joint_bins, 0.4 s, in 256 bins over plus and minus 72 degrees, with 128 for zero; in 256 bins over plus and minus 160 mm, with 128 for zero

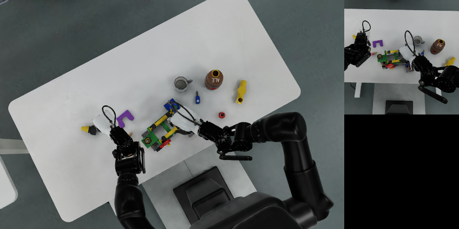R joints 106 -12 -33 97 -37 -26 -29, 407 6 141, -13 70 -70, 98 18 0, 19, tips -66 136 177, -68 171 195, -65 125 143, -84 131 131, -103 137 120. L joints -87 6 46 -42 32 1 29, 564 221 50, 3 -17 -99, 98 19 0, 63, tips 38 100 195, 39 192 208, 45 124 155, 66 127 146, 87 134 139. Camera 343 54 1395, 9 -5 -99, -48 -88 0

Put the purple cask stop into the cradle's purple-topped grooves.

128 128 128 128 128 128 128 71 128 128 128 128 128 128 128 128 128 128 128 128 128 128 128 131 122 127 128 128 132 133 170 128 128 128 128 128 128 128 128 128 128 128 128 128 128 128
